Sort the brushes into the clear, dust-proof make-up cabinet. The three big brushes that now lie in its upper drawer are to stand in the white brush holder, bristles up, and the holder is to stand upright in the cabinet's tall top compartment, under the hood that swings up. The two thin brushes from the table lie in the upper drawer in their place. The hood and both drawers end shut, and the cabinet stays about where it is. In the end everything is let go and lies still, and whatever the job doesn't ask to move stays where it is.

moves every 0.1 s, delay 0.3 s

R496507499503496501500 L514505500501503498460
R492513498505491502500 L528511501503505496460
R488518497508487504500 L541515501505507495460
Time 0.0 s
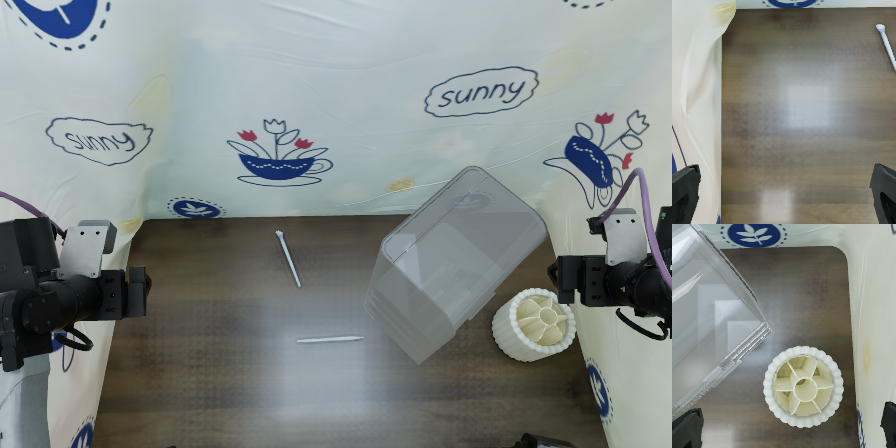C563 R596654306500587550600498503090 L419655300498588547600500503090

R490508500508489503500 L530506502506504496460
R489506502510488504500 L529502505508503495465
R487507504511486504500 L531504507509503494485
R485514500511485505500 L541511506508506493500
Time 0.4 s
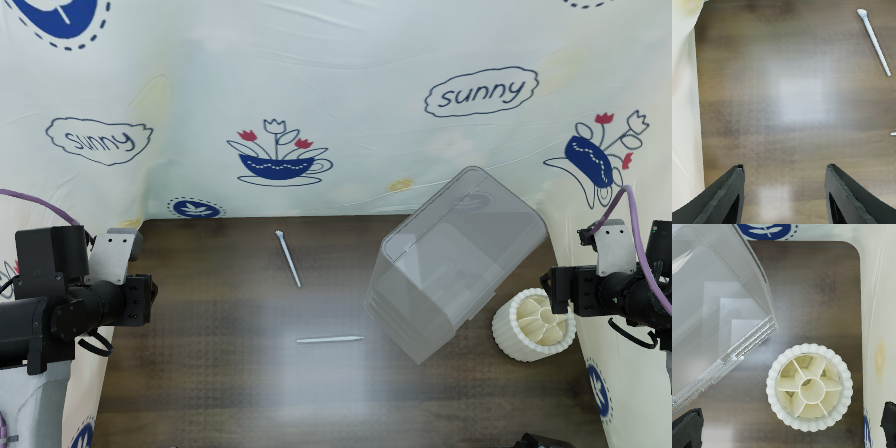C563 R595660304495586551600500509090 L427661299504589545600497496032

R487508501510488504500 L530505506507504495500
R487506502511487504500 L529502508508503494500
R486507503512486504500 L532503509509503494500
R485512501512484505500 L541509506508505493500
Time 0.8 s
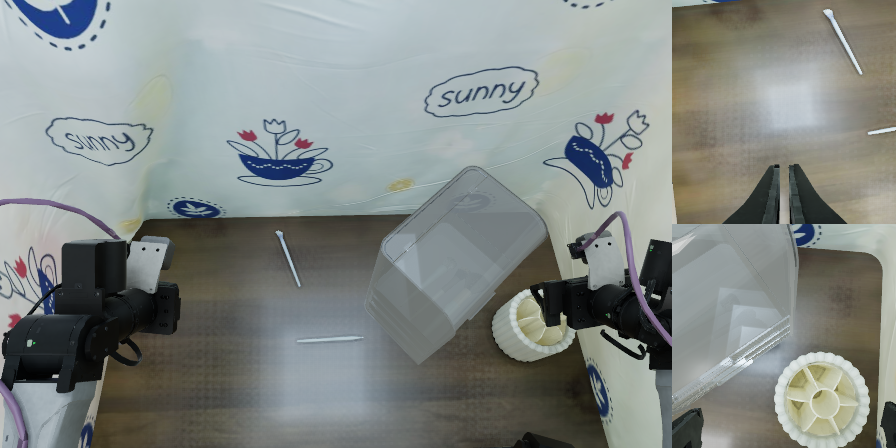C563 R592665303487582555598503519090 L438665299511587547599494489005

R487507501510487504500 L530503506508503494500
R486505501511487504500 L529502508508502494500
R485507500512486504500 L532502509509502494500
R483512498513484505500 L541507507509505493500
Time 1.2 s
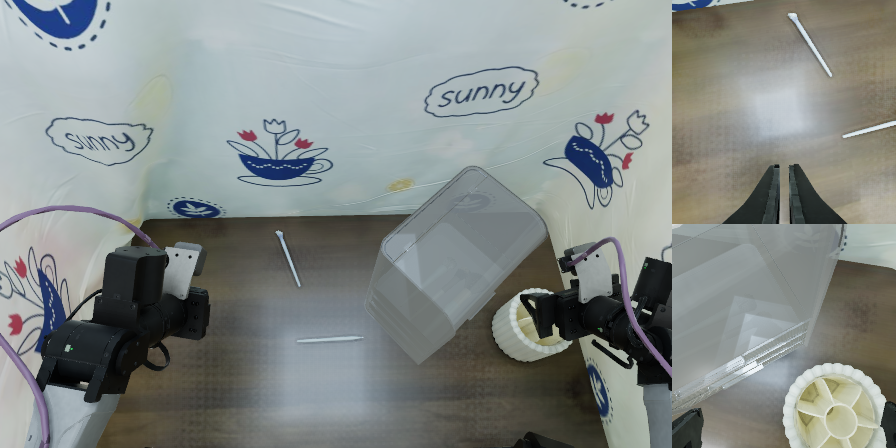C563 R589670302478577559595505529090 L449669299519585549598489481005

R487507499511487504500 L529502507508503494500
R486506499512487505500 L529500508509502493500
R485506498514486505500 L533499508510503493500
R483512495514485506500 L543504505510505492500
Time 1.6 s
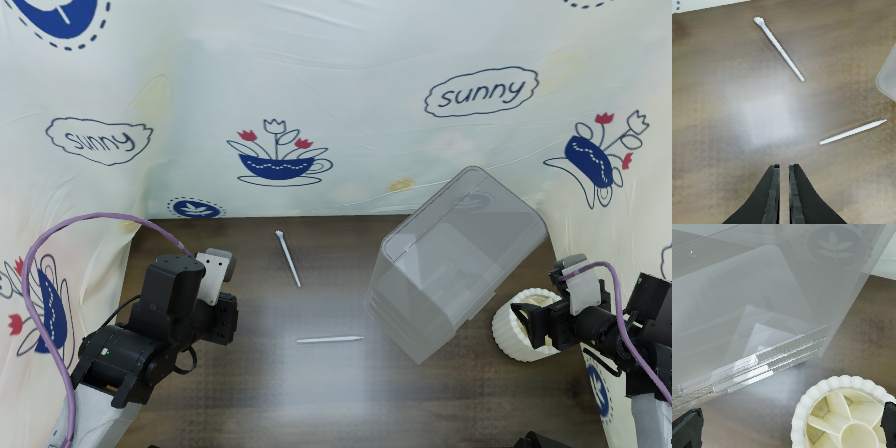C563 R586675301469572562592505540090 L459674299526583550596486475005

R485506497511488505500 L530500506509503493500
R485504497513488506500 L531498507510502493500
R485505496515488506500 L535497507511503492500
R484512492515487508500 L544501503511505492500
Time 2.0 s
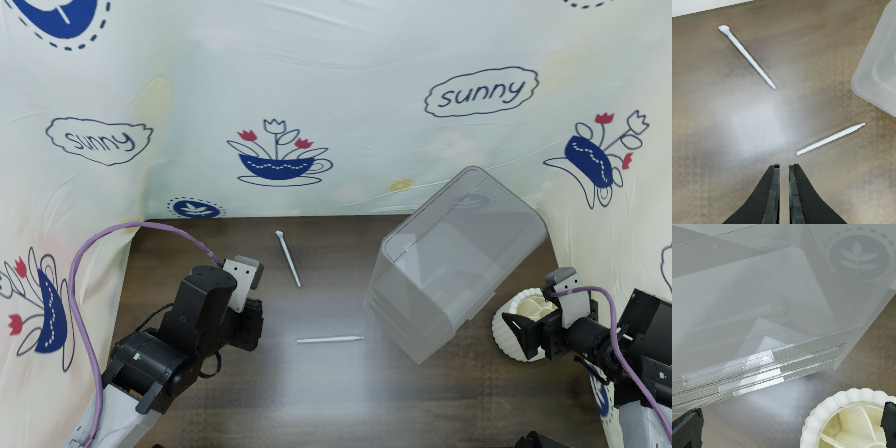C563 R584681300459565565587505549090 L470677298533579552593483467005

R486506494512489506500 L532499504509503493500
R486504495514489506500 L533497505509503493500
R485504494516488506500 L536495503511503492500
R483511490516487508500 L545497499512506492500
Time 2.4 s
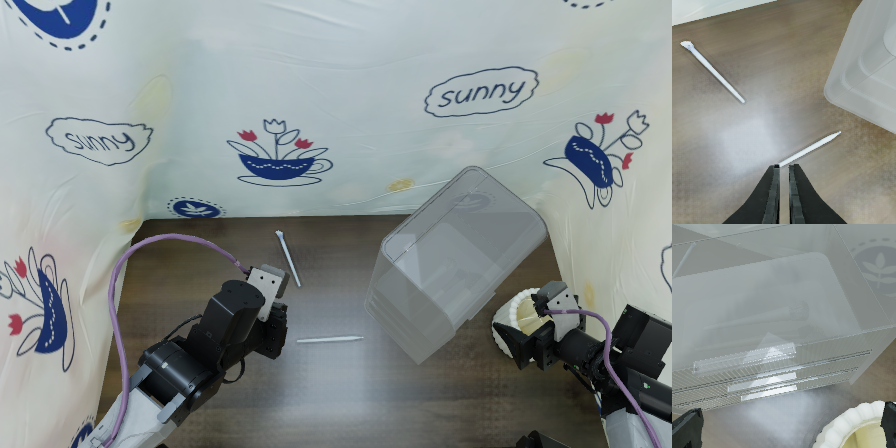C563 R581686298451556566582505556090 L481680297540574554590481460005

R486505492513489507500 L533497501509503493500
R490496496510492505500 L533493501510502492500
R493490499508494503500 L536490499512503491500
R494492499505496503500 L544491493513506491500
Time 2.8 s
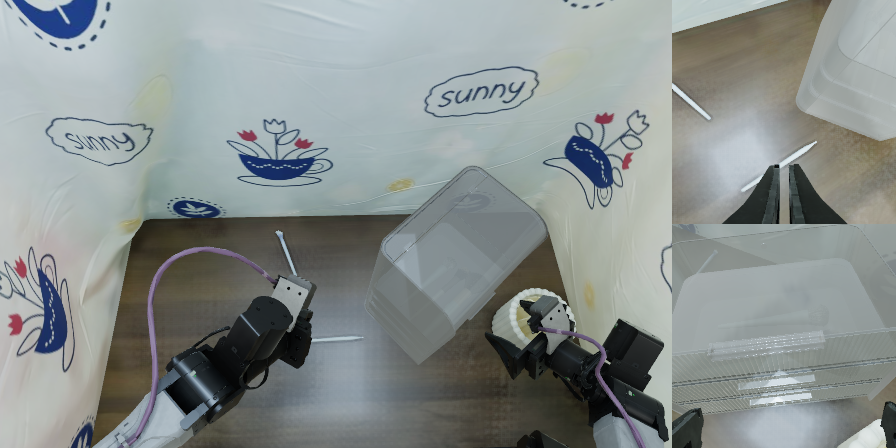C563 R578691295443547567577503563090 L492682295547569555585480452005

R495495498503497503500 L532492497511503493500
R496496498502498503500 L531487497512502492500
R496497498501498502500 L533483493513503492500
R497499498 L541483487515505491500
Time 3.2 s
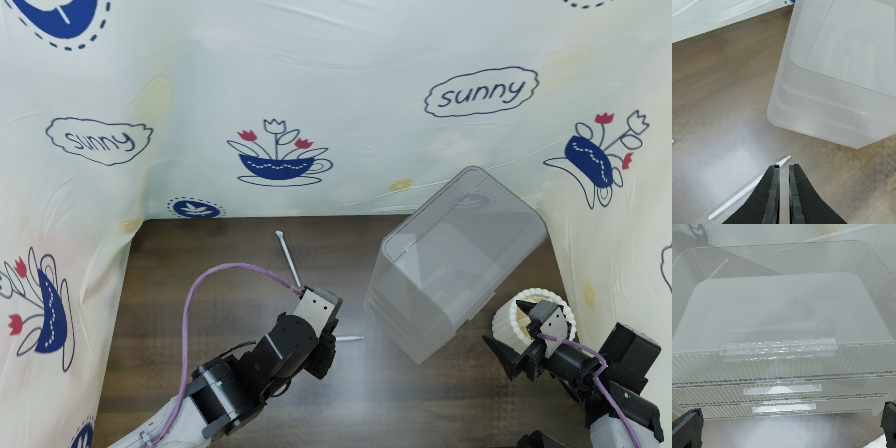C563 R577690295439542568575500567090 L502682292554562557581480444005

R498500498 L530487492511503493500
R499501499 L528485492512502493500
R499502499 L529480490514502493500
R500502499 L537478483516505492500
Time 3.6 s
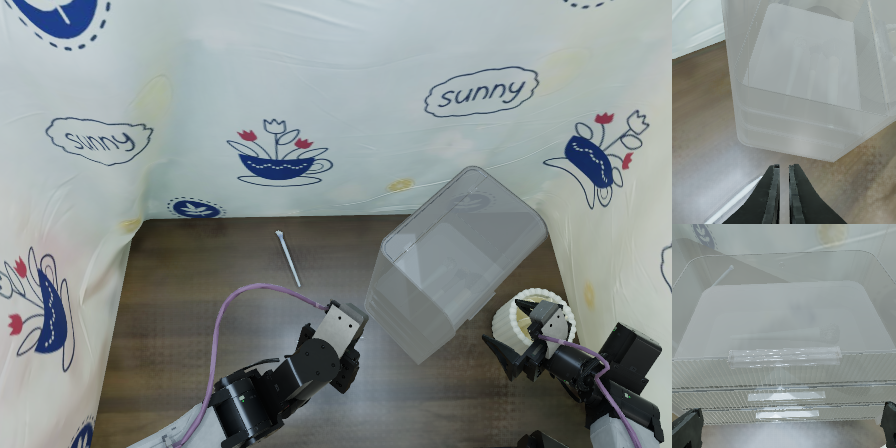C563 R576689295438539568573500568090 L513680288561554558576482437005

R500502499 L527482488513503494500
L526479491514502493500
L528476489515502492500
L534476483516504492500
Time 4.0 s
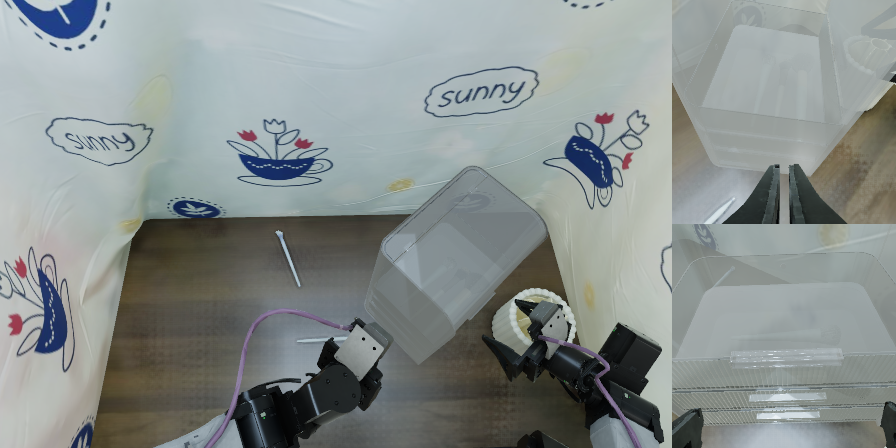C563 R576689295437539567573500568090 L523678282567545559571486431005

L528477487513503493500
L524474492512502492500
L522471494511501491500
L522472493511502492500
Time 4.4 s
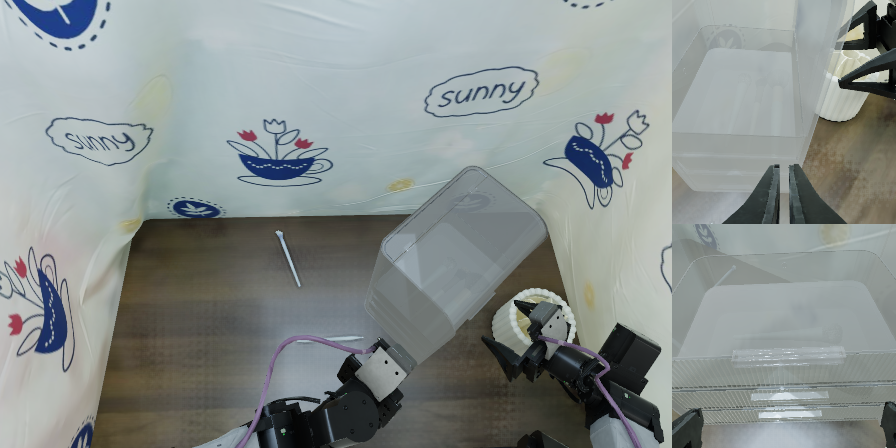C563 R576689295437539567573500568090 L531677277571538560567492426005

L520476492509502493500
L517478494508502493500
L514479495507501493500
L513480496507501494500
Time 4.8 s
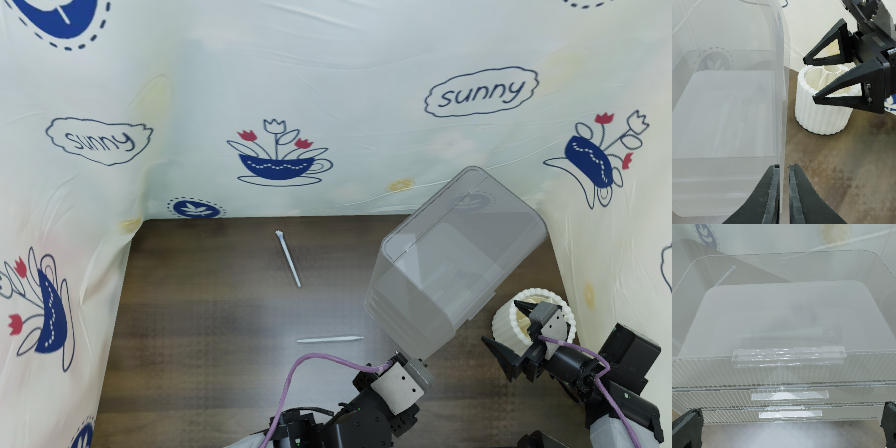C563 R576689295437539567573500568090 L536674274574531560564497423005

L513481495506501494500
L513481495506501494500
L513482495505501494500
L510483497504500495500
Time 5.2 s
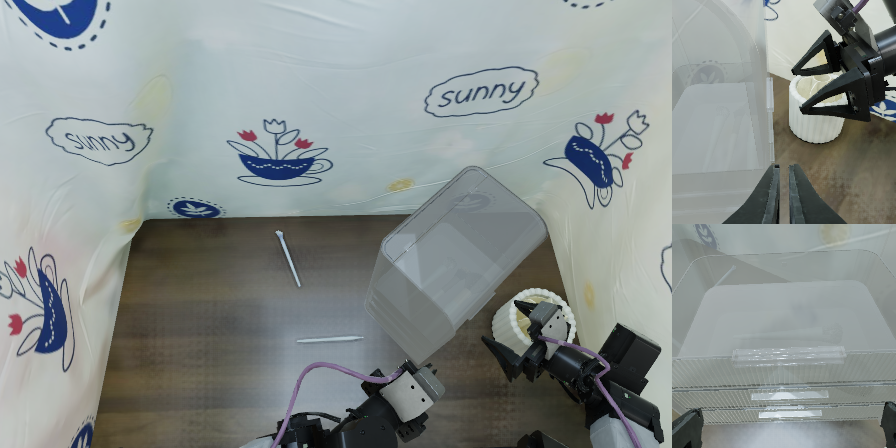C563 R576689295437539567573500568090 L540673272575527560562499422005

L508484499504500495500
L506485500503500495500
L505487500503500496500
L505488500502500496500
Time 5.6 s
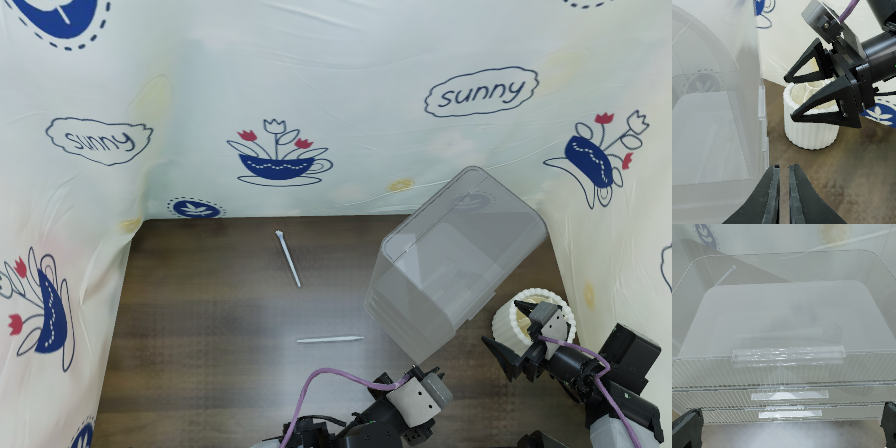C563 R576689295437539567573500568090 L542672271577524560561501421005

L505488499502500496500
L504489499502500496500
L503492499501500497500
L501496500
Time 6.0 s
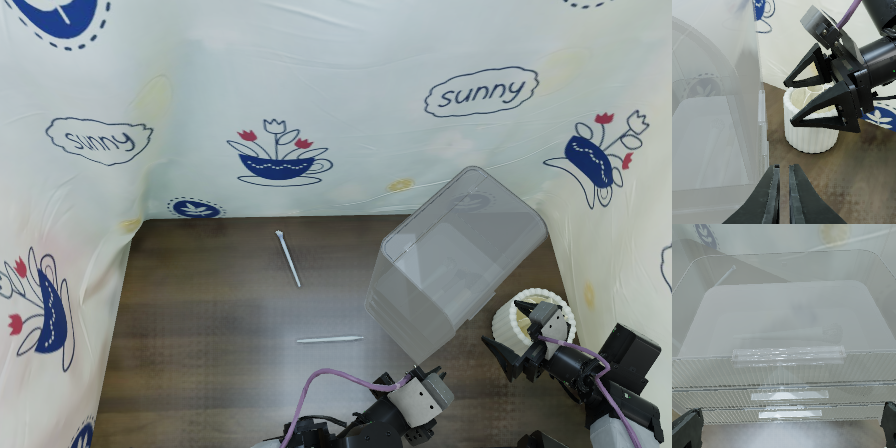C563 R576689295437539567573500568090 L542670271577523560561501421005

hold
hold
hold
hold
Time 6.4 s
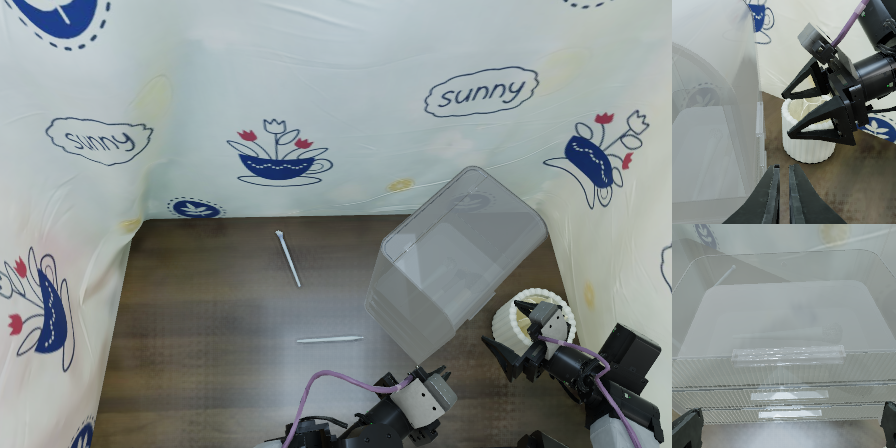C563 R576689295437539567573500568090 L543668271578519560561500421005

R495501505502500502500
R490503510504500503500
R491504509503500503500
R491502511504500504500
R493498513505501503500
R491500513505501504500
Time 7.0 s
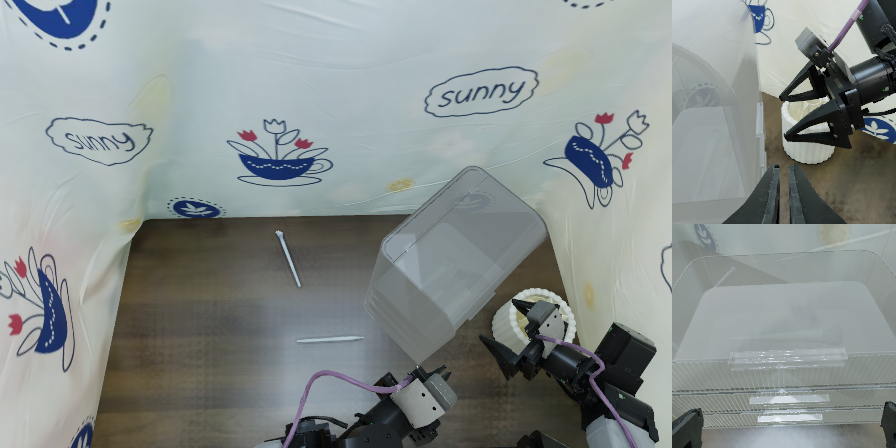C563 R574691296436538567573501568090 L543668271578519560561500421005

R494499510504501503500
R496498510504501502500
R496498510504501502500
R493501509504500502500
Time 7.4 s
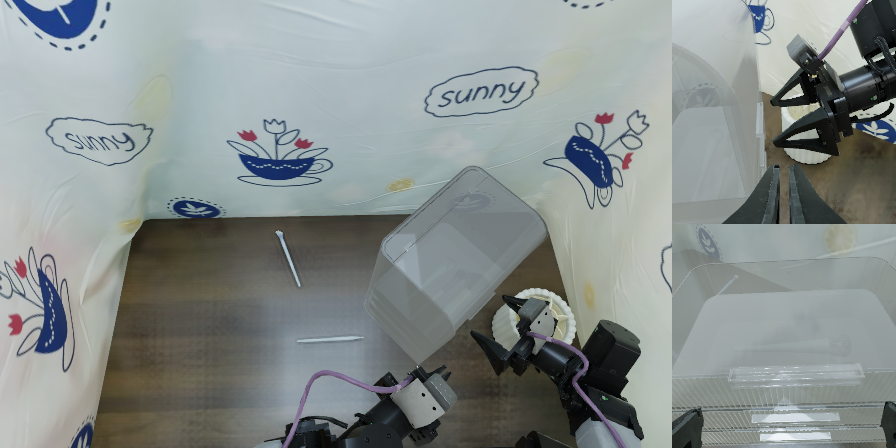C563 R571692298435534568573501569090 L543668271578519560561500421005

R492501508504500503500
R493499508504501502500
R495497506504501501500
R498496505504501501500
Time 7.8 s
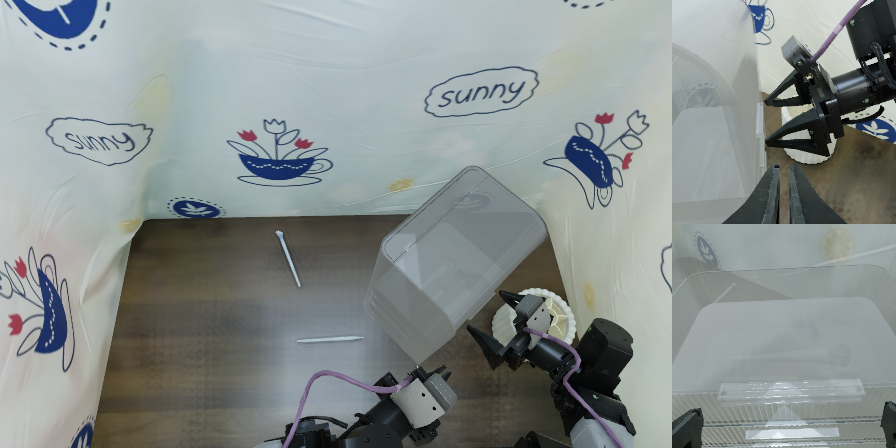C563 R570692300435531569573502568090 L543668271578519560561500421005

R499498503
R498499502
R498500501
R498500500
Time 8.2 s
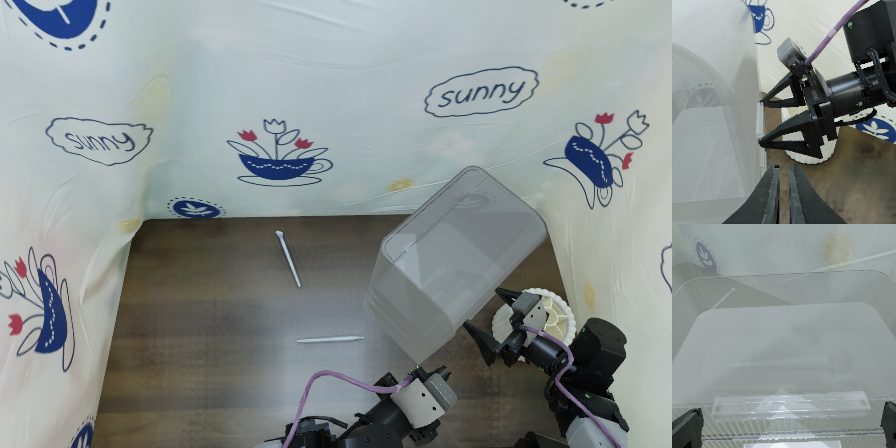C563 R569692302435529570573501568090 L543668271578519560561500421005

R498501500
hold
hold
hold
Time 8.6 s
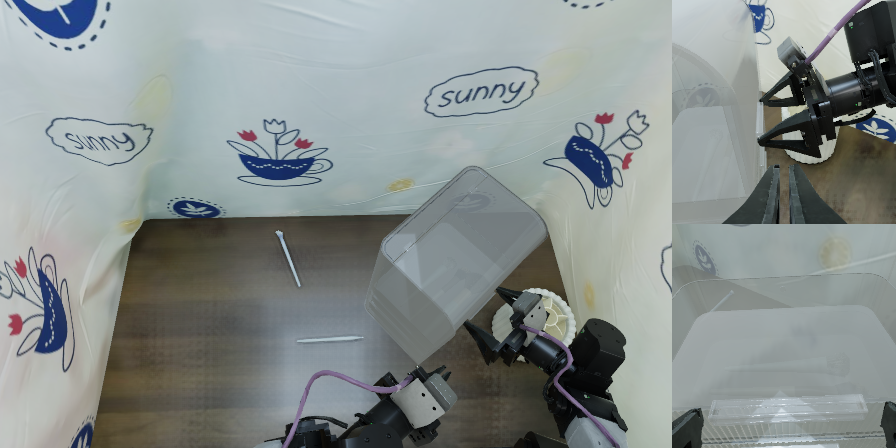C563 R569692302435528571574501568090 L543668271578519560561500421005

R500500500499500500495
R500501499499500500495
R500501499499500500494
R500500499499499500494
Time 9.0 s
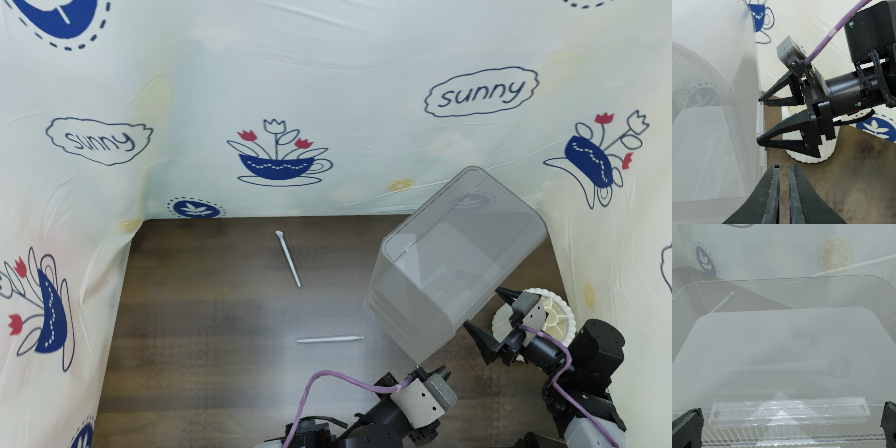C563 R569692302435527571574500568089 L543668271577520560561500421005

R500500499499499500494
R500500500499500500494
R500498500500500500494
R500497501501500499494
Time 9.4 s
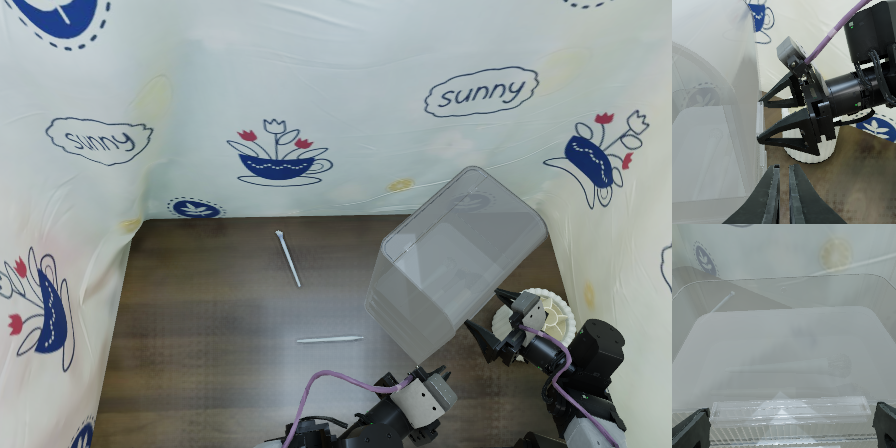C563 R569692302435528570574501568081 L543668271577520560561500421005

R500497501501500499494
R500497501501499499494
R500497501501499499495
R500497501501499500495
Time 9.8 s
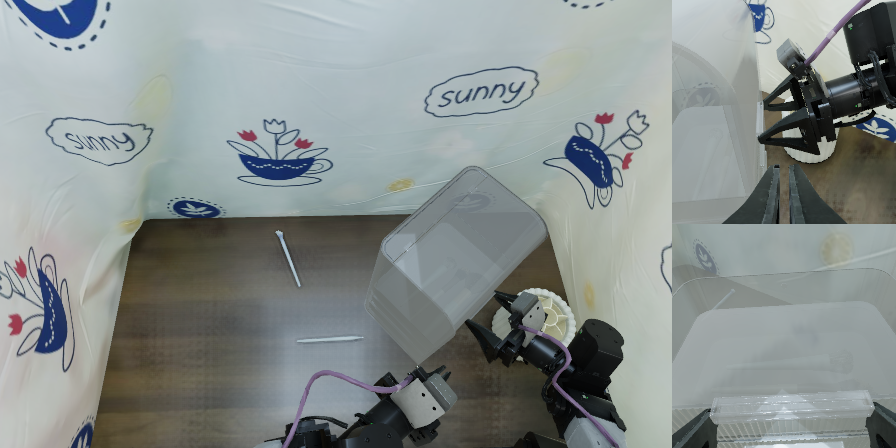C563 R569693302435529570574502568075 L543668271577520560561500421005

R502494498501499499507
R504491496500500498500
R507485491498499497500
R510480488497499496500
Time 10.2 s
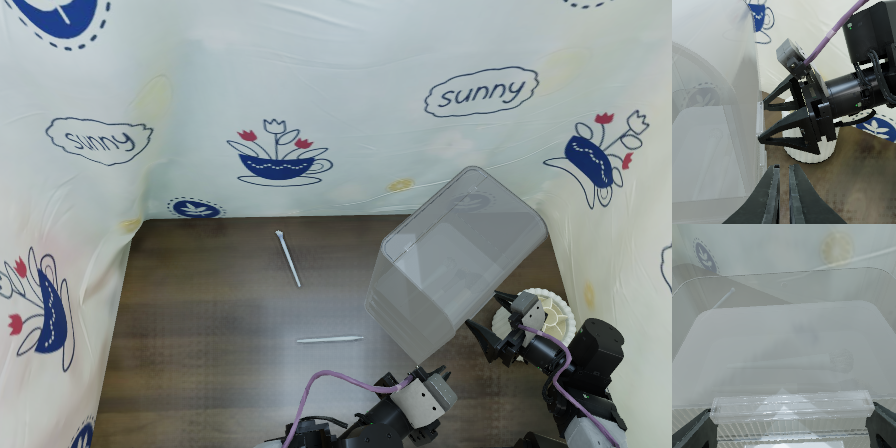C563 R569693302435529570574502568075 L543668271577520560561500421005

R513472484495499494500
R514467482494498493500
R515460481493498492500
R514456481492498492500
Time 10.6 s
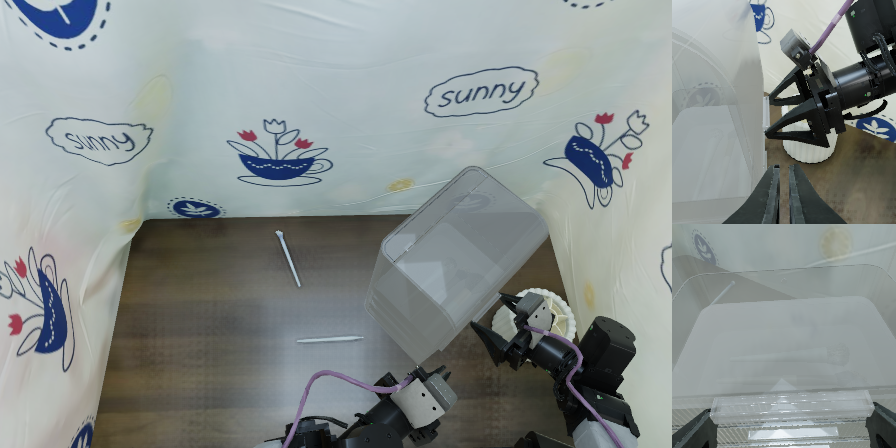C563 R571690299436535569574502567075 L543668271577520560561500421005

R508468487495498494500
R505469487495498494500
R505466487495498494500
R503471490496498496500
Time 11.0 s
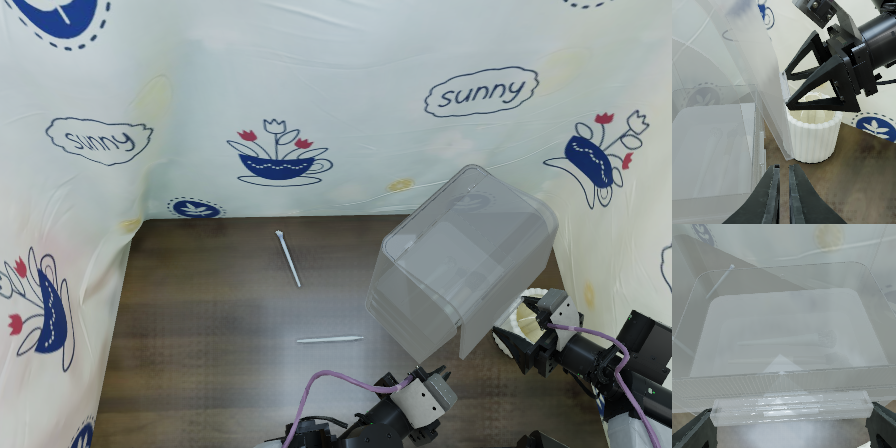C563 R577678295440548565574502567075 L543668271577520560561500421005

R502469491496498496500
R501468492495498496500
R501464493494498496500
R500466494495498496500
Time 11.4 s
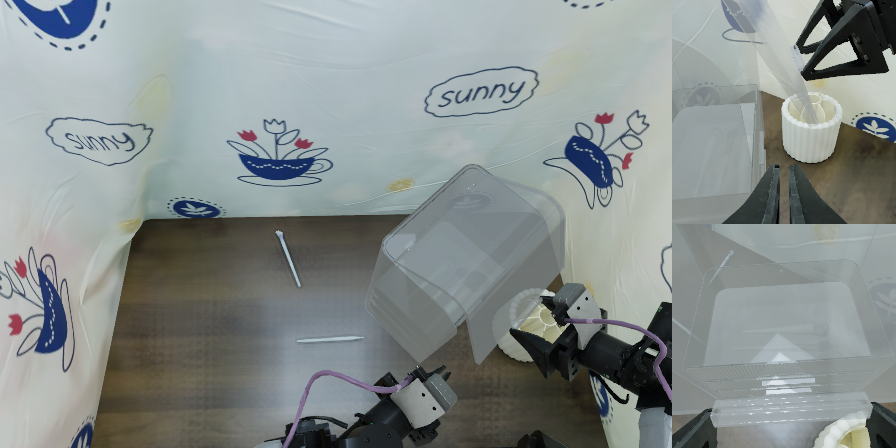C563 R579669292445557561574501567075 L543668271577520560561500421005

R499477496496499498500 L508507502
R498485498497499499500 L516514504500499500500
R498493498 L526517512
R497496499 L532513520
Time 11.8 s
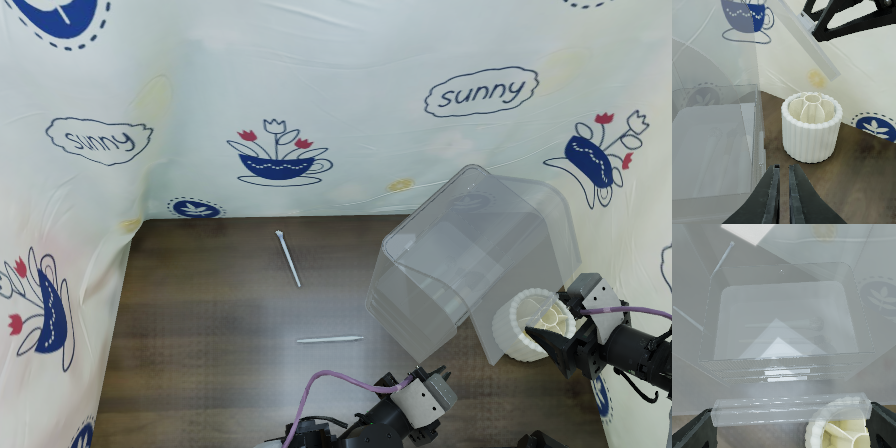C563 R581659290448564557574500567075 L543668271577520560561500421005

R497499499 L534500524501500496500
R497499499 L533491527501500494500
R497499499 L524488517502500495500
R497499499 L518483512502501496500
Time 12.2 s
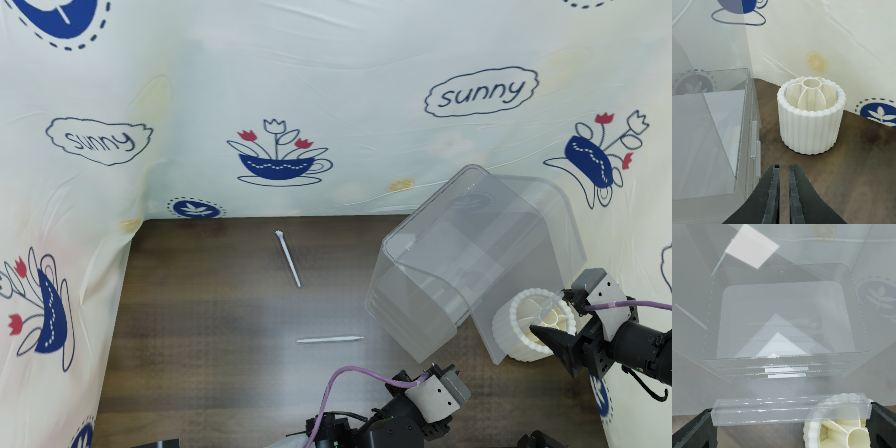C563 R581656290449566556574499568075 L550677273576524560561502421005

R498499499 L514480509502501497500
R498499500 L511483508
R498499500 L507486507
R498499500 L503493505
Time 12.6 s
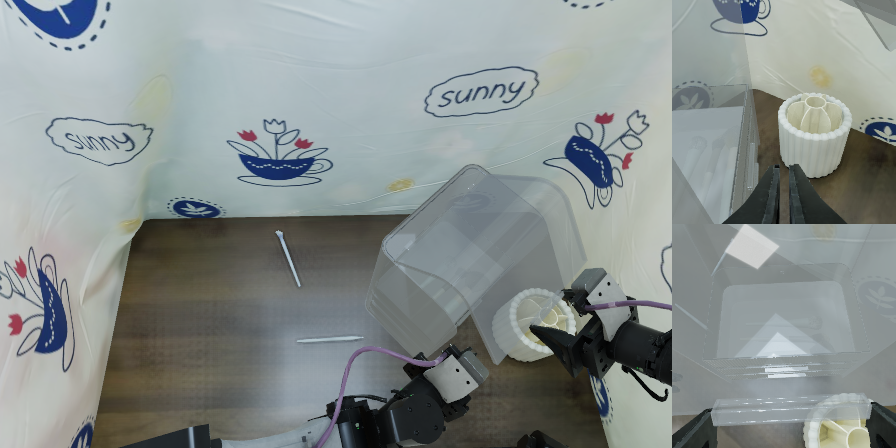C563 R581656290449566556574499568075 L557674279577521560562500421005

L502492505
L501489505
L501490505
L500488504
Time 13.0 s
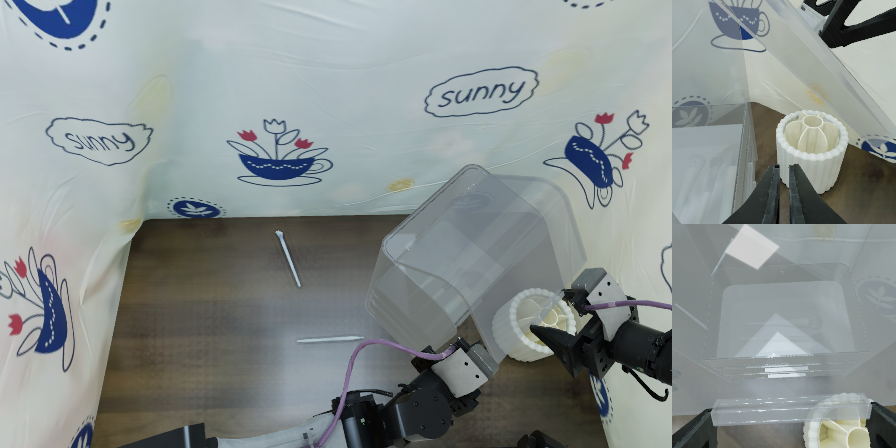C563 R581656290449566556574499568075 L559669280578519560561499421005

L499485504
L499482504
L498479504
L498479504
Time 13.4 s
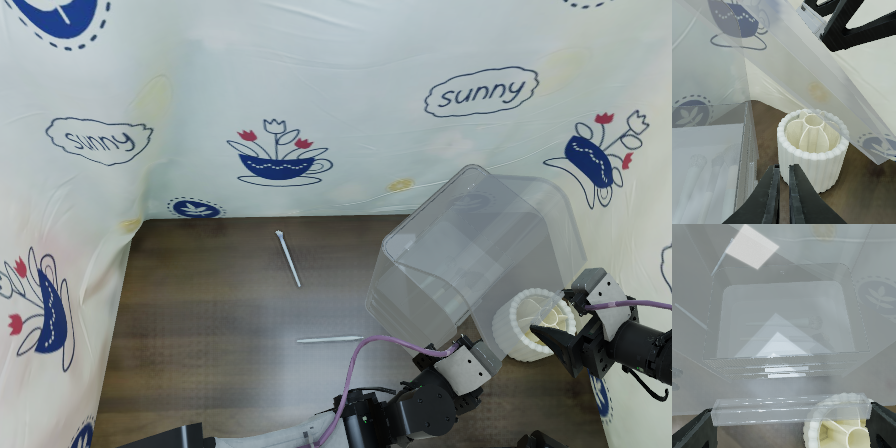C563 R581656290449566556574499568075 L559669281577521560561500421005

L497480504
L498481503
L498482503
L498481503501499497500
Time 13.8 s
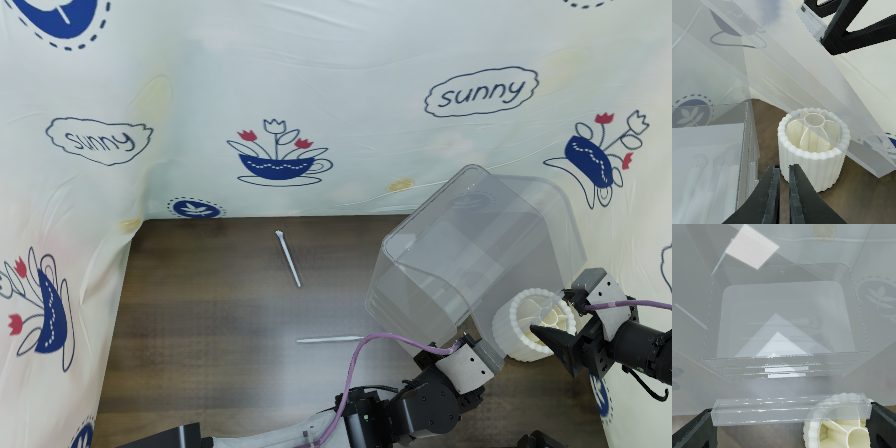C563 R581656290449566556574499568075 L560668281577522560561501421005

L498481503501499497500
L498482502501499497500
L498489502
L499497501
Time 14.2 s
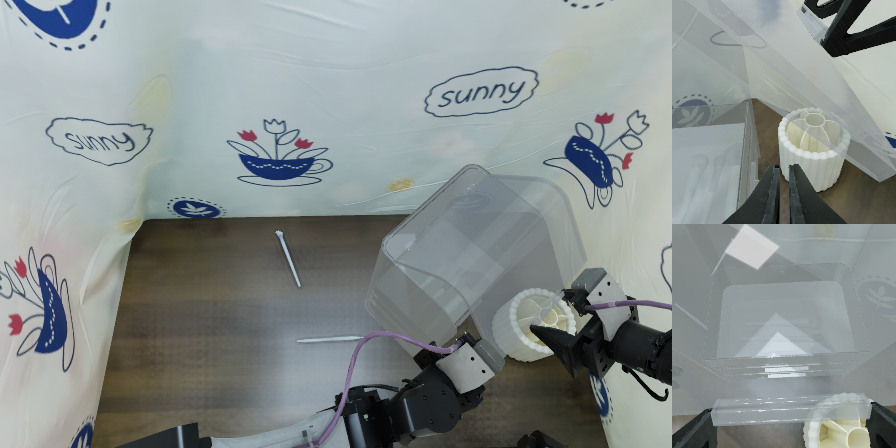C563 R581656290449566556574499568075 L560667281577522560561501421005

L500503501
L500504501
L500503501
L500503501
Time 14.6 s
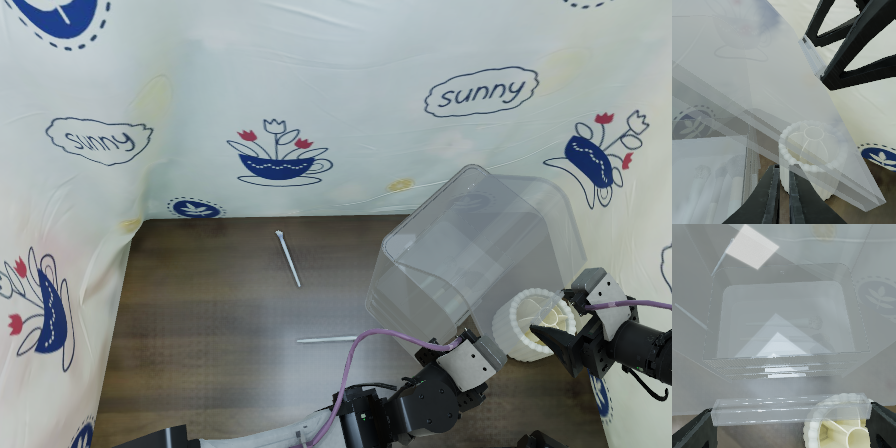C563 R581656290449566556574499568075 L559662282577519560562500421005

L500503501
L500503501
L500503501
L500503501
L500503500
L501503500
L501502500
L501502500
L501502500
L501502500
L501502500
L501502500
L501502500
R499500500500500501514 L501502500
R499500500500500501512 L501502500
R503502500499501498507 L501502500
R509506499497503495500
R511508500497504493500 L501497499
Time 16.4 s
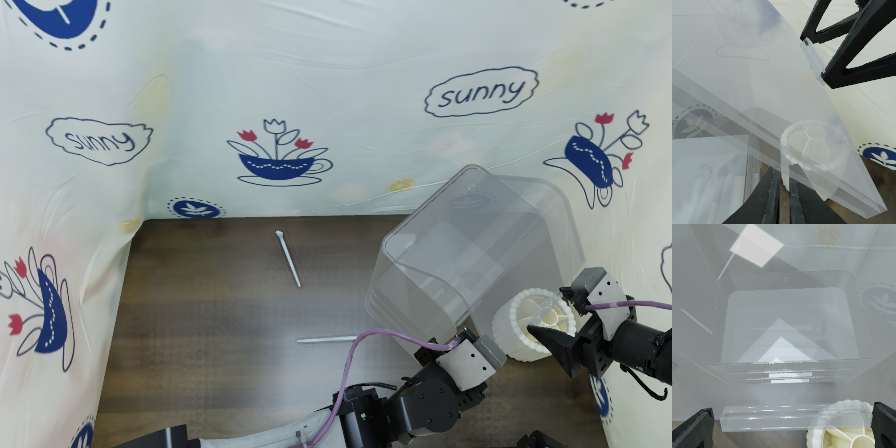C563 R579655290446563556572501569083 L559663282577520561562500421005

R511508500497504493500 L501495499
R511508500497503493500 L501495499
R510507500498503494500 L501495499
R513506495500511496500 L501495499
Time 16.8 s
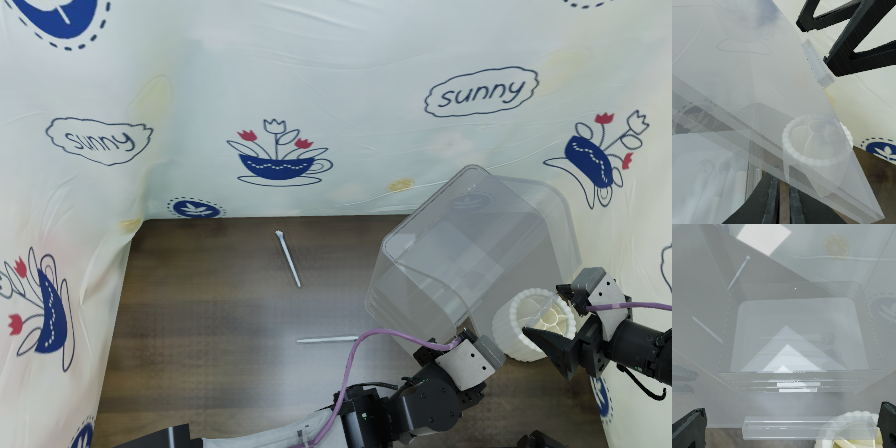C563 R578654290443561555571503570086 L559664282576522561562501422005

R517504490502518499500 L501495499
R519504485503524501500 L501495499
R518504485504526503500 L501495499
R518507487503526504500 L501488499
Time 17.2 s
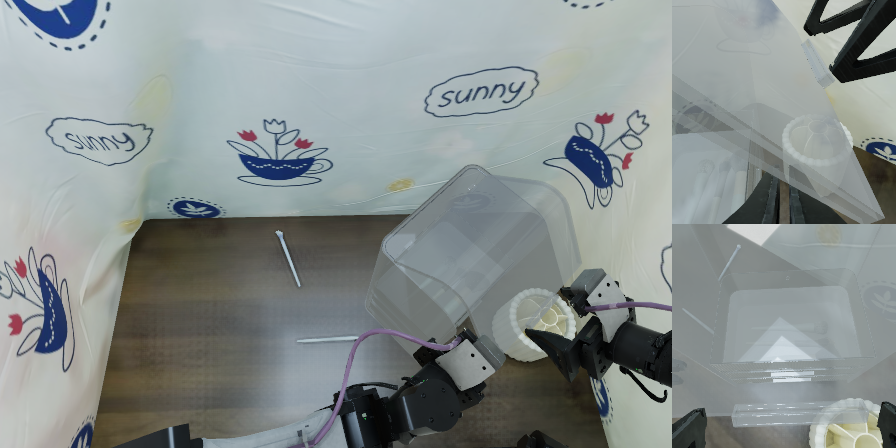C563 R580655289449564557575500566086 L559664282576522561562501422005

R518508488502526505500 L501480500
R518519493496524506500 L500471500
R518531496491523506500 L498466500499500498500
R518538498487522506500 L493460501495499496500
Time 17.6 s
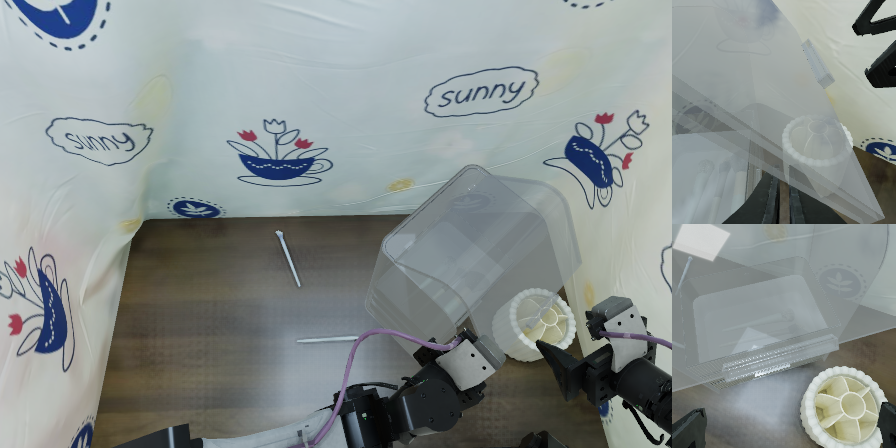C563 R586656283467561573590497543086 L559664282576521561562501422005

R519539499486522504500 L488454503492499495500
R518528501490518502500 L486456503492499494500
R519527502491519501500 L481454506491498493500
R519528502491520501500 L478456508489498493500
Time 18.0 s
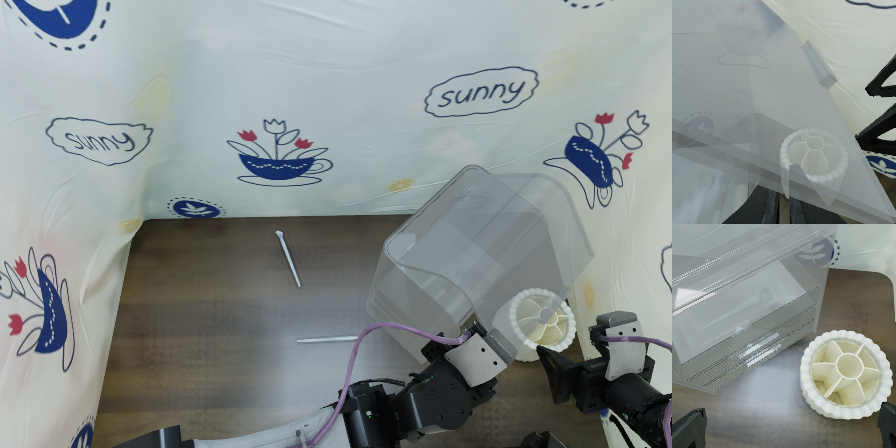C563 R589665280480566572597506522086 L561656283577520561562499422005

R516527502492518501500 L479462509489498494500
R517529504493521500460 L476461512488498493500
R518531506493524498460 L472462515488498493500
R516525506496521497460 L475471511490498495500
